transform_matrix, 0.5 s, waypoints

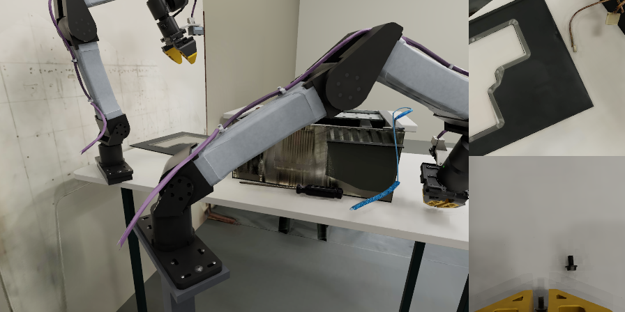R 528 -412 19, 44 34 -83, 57 -82 -4, 4. L 272 272 326, 47 0 -88, -2 -100 -1, 93. Camera -134 -599 289, 54 78 -30, 82 -57 0
right matrix: 0.697 0.566 0.441 0.528 0.451 -0.823 0.344 -0.412 0.557 -0.041 -0.829 0.019; gripper: 0.004
left matrix: 0.882 -0.019 0.472 0.272 -0.022 -1.000 0.001 0.272 0.471 -0.011 -0.882 0.326; gripper: 0.093

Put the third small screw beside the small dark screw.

right matrix: 0.674 0.590 0.444 0.531 0.458 -0.805 0.376 -0.402 0.579 -0.050 -0.814 0.017; gripper: 0.002
left matrix: 0.881 -0.019 0.472 0.272 -0.022 -1.000 0.001 0.272 0.472 -0.011 -0.882 0.326
